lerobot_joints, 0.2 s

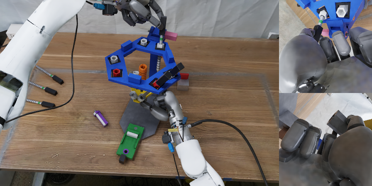R joints -65 -16 -23 -95 -9 18 -12, 527 24 165, 33 94 -7, -94 33 1, 31, tips -31 -146 235, -29 -189 237, -7 -141 131, 15 -145 126, 32 -144 124. L joints -10 25 42 -83 -1 37 -59, 628 -29 377, -38 -62 -68, 91 -11 -41, 15, tips -46 149 235, -45 171 235, -18 134 146, 1 139 144, 16 150 121. Camera 2 10 853, 61 3 -79, 5 -100 1
{"right_j1.pos": -64.9, "right_j2.pos": -15.6, "right_j3.pos": -22.9, "right_j4.pos": -95.2, "right_j5.pos": -8.5, "right_j6.pos": 17.8, "right_j7.pos": -11.8, "right_grip.pos": 33, "right_thumb_x.pos": -30.8, "right_thumb_y.pos": -146.1, "right_thumb_z.pos": 234.7, "right_index_x.pos": -28.6, "right_index_y.pos": -188.6, "right_index_z.pos": 237.0, "right_middle_x.pos": -6.7, "right_middle_y.pos": -140.7, "right_middle_z.pos": 131.4, "right_ring_x.pos": 15.2, "right_ring_y.pos": -145.2, "right_ring_z.pos": 126.4, "right_little_x.pos": 31.7, "right_little_y.pos": -144.2, "right_little_z.pos": 124.2, "left_j1.pos": -10.0, "left_j2.pos": 24.8, "left_j3.pos": 42.5, "left_j4.pos": -82.5, "left_j5.pos": -1.3, "left_j6.pos": 36.7, "left_j7.pos": -58.9, "left_grip.pos": 16, "left_thumb_x.pos": -45.7, "left_thumb_y.pos": 148.6, "left_thumb_z.pos": 234.8, "left_index_x.pos": -45.0, "left_index_y.pos": 171.0, "left_index_z.pos": 235.1, "left_middle_x.pos": -17.5, "left_middle_y.pos": 134.4, "left_middle_z.pos": 146.0, "left_ring_x.pos": 1.3, "left_ring_y.pos": 138.5, "left_ring_z.pos": 143.5, "left_little_x.pos": 16.1, "left_little_y.pos": 149.6, "left_little_z.pos": 121.4}

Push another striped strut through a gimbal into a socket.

{"right_j1.pos": -64.9, "right_j2.pos": -15.6, "right_j3.pos": -22.9, "right_j4.pos": -95.2, "right_j5.pos": -8.5, "right_j6.pos": 17.8, "right_j7.pos": -11.8, "right_grip.pos": 0, "right_thumb_x.pos": -31.2, "right_thumb_y.pos": -145.3, "right_thumb_z.pos": 234.9, "right_index_x.pos": -28.4, "right_index_y.pos": -187.9, "right_index_z.pos": 236.8, "right_middle_x.pos": -6.7, "right_middle_y.pos": -140.7, "right_middle_z.pos": 131.4, "right_ring_x.pos": 15.2, "right_ring_y.pos": -145.2, "right_ring_z.pos": 126.3, "right_little_x.pos": 31.7, "right_little_y.pos": -144.1, "right_little_z.pos": 124.4, "left_j1.pos": -10.9, "left_j2.pos": 24.3, "left_j3.pos": 43.8, "left_j4.pos": -81.7, "left_j5.pos": -0.7, "left_j6.pos": 37.5, "left_j7.pos": -59.7, "left_grip.pos": 0, "left_thumb_x.pos": -45.7, "left_thumb_y.pos": 148.6, "left_thumb_z.pos": 234.8, "left_index_x.pos": -44.9, "left_index_y.pos": 170.8, "left_index_z.pos": 235.1, "left_middle_x.pos": -17.5, "left_middle_y.pos": 134.4, "left_middle_z.pos": 146.0, "left_ring_x.pos": 1.3, "left_ring_y.pos": 138.5, "left_ring_z.pos": 143.5, "left_little_x.pos": 16.1, "left_little_y.pos": 149.6, "left_little_z.pos": 121.4}
